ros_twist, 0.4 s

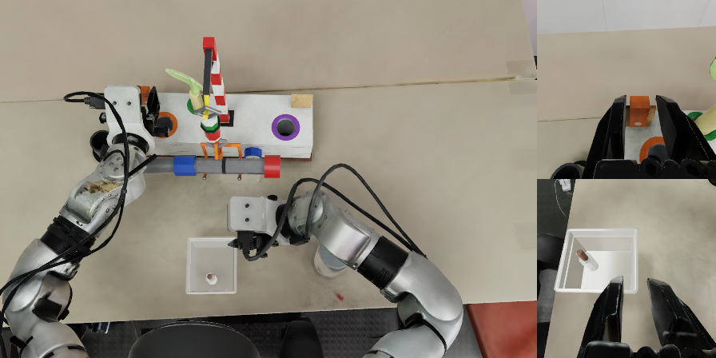R 245 3 73, -6 74 -67, 100 3 -6, 22. L 462 150 131, 93 -2 -36, -2 -100 1, 27. Camera 79 -54 924, 29 0 -96, 1 -100 0

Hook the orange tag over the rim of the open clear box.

right_twist: {linear: {x: -0.003, y: 0.000, z: -0.006}, angular: {x: -0.01, y: -0.01, z: 0.00}}
right_gripper: {position: 0.022}
left_twist: {linear: {x: -0.001, y: 0.001, z: -0.016}, angular: {x: 0.00, y: 0.00, z: 0.01}}
left_gripper: {position: 0.027}
